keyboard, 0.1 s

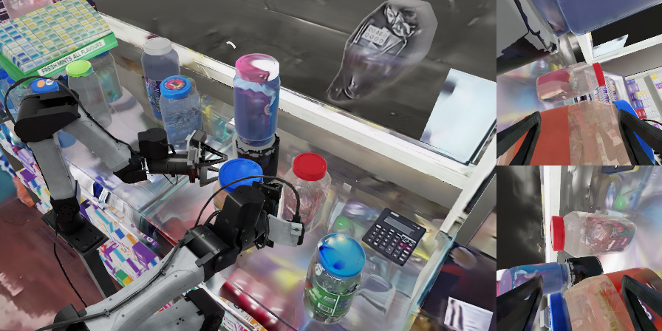R 65 637 536, 51 38 78, -10 92 -38, 91. L -67 681 709, 100 6 0, 6 -95 -31, 91. Camera 852, 0 69 72, 100 0 0

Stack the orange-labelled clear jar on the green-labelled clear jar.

R> a2 f3 j1 x1 L> f3 s2 k1 x1
